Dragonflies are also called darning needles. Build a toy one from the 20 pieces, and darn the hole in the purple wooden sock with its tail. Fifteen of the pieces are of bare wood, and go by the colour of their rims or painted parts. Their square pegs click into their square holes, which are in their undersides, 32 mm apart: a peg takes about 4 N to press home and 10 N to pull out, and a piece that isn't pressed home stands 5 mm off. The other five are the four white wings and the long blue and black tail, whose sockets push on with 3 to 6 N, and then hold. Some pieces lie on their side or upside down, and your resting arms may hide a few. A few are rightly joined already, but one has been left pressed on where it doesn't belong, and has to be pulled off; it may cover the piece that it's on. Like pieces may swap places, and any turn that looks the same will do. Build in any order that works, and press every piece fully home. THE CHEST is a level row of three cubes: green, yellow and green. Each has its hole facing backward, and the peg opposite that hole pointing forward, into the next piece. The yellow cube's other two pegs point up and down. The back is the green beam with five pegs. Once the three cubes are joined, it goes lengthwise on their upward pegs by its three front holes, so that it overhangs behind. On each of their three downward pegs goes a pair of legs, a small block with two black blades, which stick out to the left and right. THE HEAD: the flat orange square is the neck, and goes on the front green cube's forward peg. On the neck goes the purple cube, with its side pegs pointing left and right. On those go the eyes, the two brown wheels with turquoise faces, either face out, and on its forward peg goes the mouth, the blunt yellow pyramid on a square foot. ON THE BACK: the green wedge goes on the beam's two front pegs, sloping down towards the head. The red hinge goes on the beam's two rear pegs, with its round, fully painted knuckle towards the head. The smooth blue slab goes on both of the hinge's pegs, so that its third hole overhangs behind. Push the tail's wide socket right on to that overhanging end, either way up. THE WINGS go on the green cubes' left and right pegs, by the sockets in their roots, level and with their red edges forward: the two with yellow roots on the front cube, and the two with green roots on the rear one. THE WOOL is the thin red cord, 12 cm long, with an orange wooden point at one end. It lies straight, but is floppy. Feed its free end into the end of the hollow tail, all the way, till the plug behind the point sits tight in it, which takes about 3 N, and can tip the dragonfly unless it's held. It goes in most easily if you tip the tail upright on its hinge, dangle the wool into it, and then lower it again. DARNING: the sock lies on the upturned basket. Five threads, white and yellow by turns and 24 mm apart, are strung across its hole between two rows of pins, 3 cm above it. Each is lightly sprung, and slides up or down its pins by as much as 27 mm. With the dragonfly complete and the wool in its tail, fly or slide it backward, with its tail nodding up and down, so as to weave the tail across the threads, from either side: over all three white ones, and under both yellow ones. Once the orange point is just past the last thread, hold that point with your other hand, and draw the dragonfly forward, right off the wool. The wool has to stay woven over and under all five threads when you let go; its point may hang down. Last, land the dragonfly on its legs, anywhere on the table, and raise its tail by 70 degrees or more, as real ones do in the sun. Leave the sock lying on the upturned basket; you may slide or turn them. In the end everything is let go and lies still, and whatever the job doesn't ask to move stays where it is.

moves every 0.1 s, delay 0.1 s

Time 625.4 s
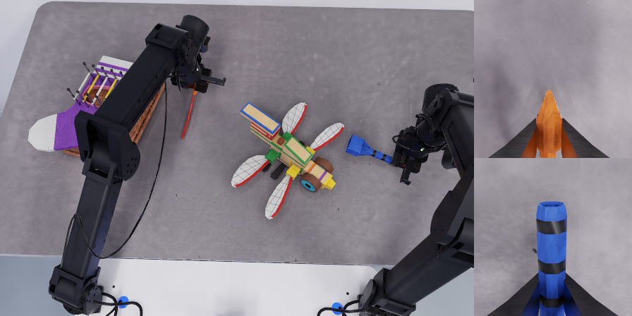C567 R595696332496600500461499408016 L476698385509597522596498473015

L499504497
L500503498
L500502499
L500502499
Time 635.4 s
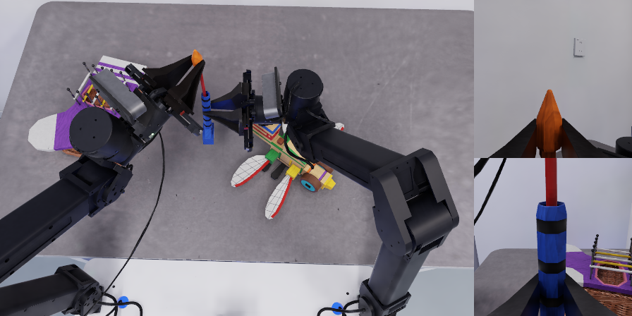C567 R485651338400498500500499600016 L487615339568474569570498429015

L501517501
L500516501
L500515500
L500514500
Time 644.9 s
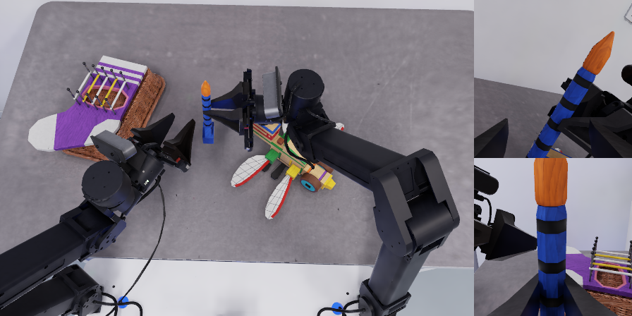C567 R485650338400497500500498600016 L477646332554505584573448456053

L499512503471493485500
L500511503471493485500
L500511503470493485500
L500511503470492485500
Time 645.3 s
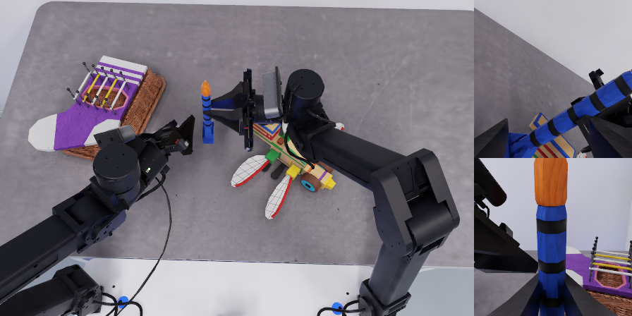C567 R485650338400497500500498600016 L476650334548529583566426488053

L500511502470493485500
L501511501471493485500
L501510501471493485500
L501510501470493485500
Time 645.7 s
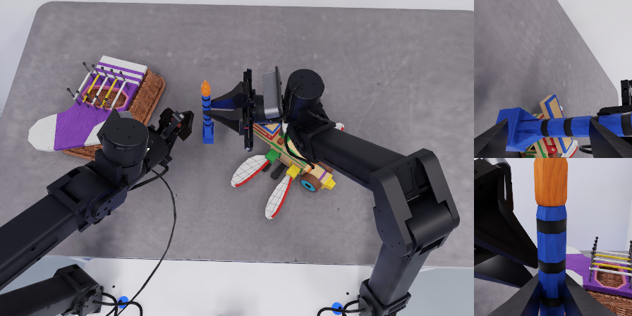C567 R485650338400497500500498600016 L476655336546551572552418524053

L502510501470493485500
L502510500471493485500
L502509500471493485500
L502508500471493485500
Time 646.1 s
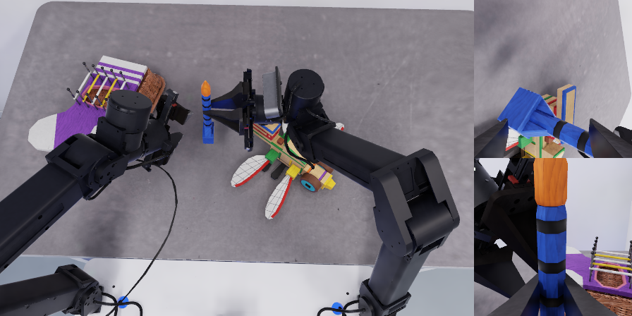C567 R485650338400497500500498600016 L475660338550569552533429563053

L502508500471493485500
L503508500471493485500
L503507500471493485500
L503507500470493485500
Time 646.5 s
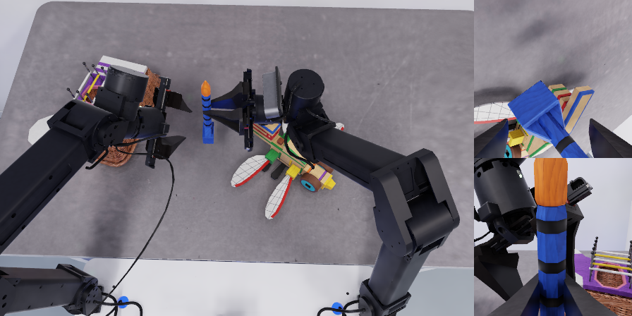C567 R485650338400497500500498600016 L475665340558576530515454587053

L503507500470493485500
L503507499470493486500
L503505499474493487500
L503504499477494488500
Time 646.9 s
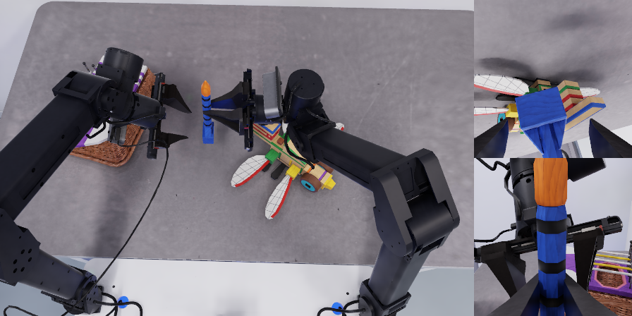C567 R485650338400497500500498600016 L475669341566574511502483598053

L505503499482496490500
L506504499485497492500
L508504499491498495500
L508504499495498497500
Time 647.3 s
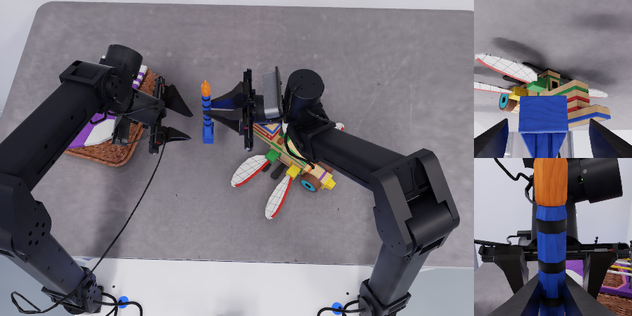C567 R485650338400497500500498600016 L476672341572569501497501600053

L507501499
L505499499
L502498500
L502498500
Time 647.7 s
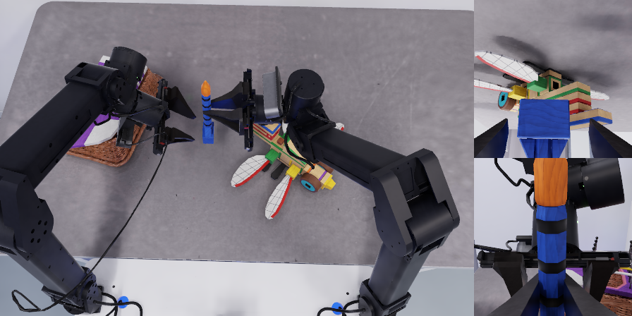C567 R485650338400497500500498600016 L477673341572569501496502600053

L502498499
L502498500
L502498500
L502498500
L502498499
L502498499
L501498500
L501498500
L501498500
L501498499
L501498499
